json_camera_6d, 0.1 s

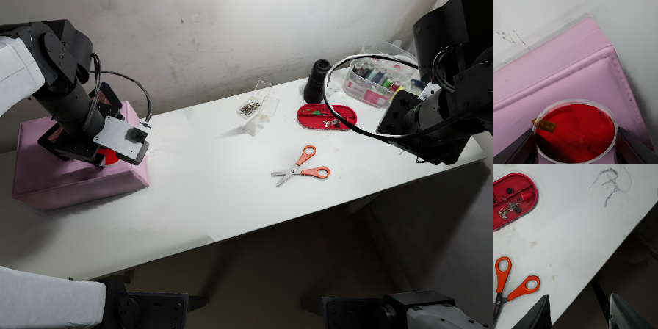R 255 -44 436, 23 7 97, 86 46 -24, 40. L -273 -26 521, -11 41 90, -23 87 -43, 53. Camera 569, -2 -42 -91
{"right": {"position": [0.255, -0.044, 0.436], "rotation": [0.464, -0.885, -0.048, 0.856, 0.461, -0.235], "gripper": 0.040}, "left": {"position": [-0.273, -0.026, 0.521], "rotation": [0.966, 0.259, 0.003, -0.233, 0.873, -0.429], "gripper": 0.053}}

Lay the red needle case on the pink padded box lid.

{"right": {"position": [0.255, -0.044, 0.436], "rotation": [0.464, -0.885, -0.049, 0.855, 0.461, -0.236], "gripper": 0.042}, "left": {"position": [-0.273, -0.026, 0.521], "rotation": [0.966, 0.259, 0.002, -0.233, 0.873, -0.429], "gripper": 0.050}}
